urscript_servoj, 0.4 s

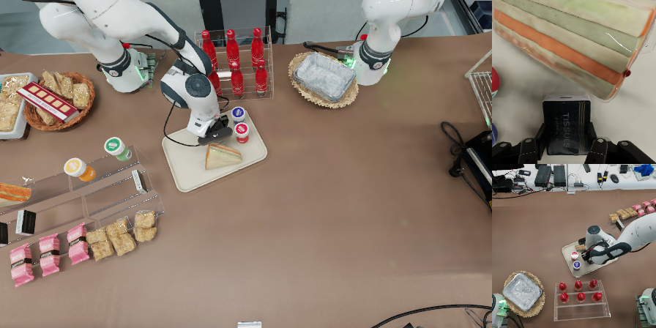R joints 29 22 21 -133 -6 148 35, 296 387 29, -13 -4 -99, 34 -94 -1, 50. Camera 818 540 949, -38 -3 -92, 4 100 -4
servoj([0.5073, 0.3864, 0.3621, -2.3236, -0.1081, 2.5789, 0.6130])
rq_move(113)

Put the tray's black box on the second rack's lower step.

servoj([0.5109, 0.3936, 0.3591, -2.3143, -0.1109, 2.5746, 0.6170])
rq_move(112)
